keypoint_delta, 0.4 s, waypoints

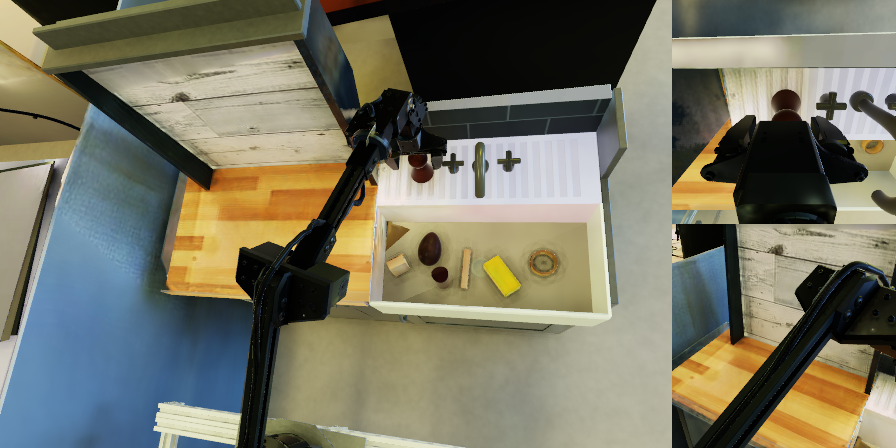R -71 641 314, 0 100 0, 100 0 -10, 56. Camera 792, -29 91 31, 95 30 0

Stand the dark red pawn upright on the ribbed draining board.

R504464496497501504506500502
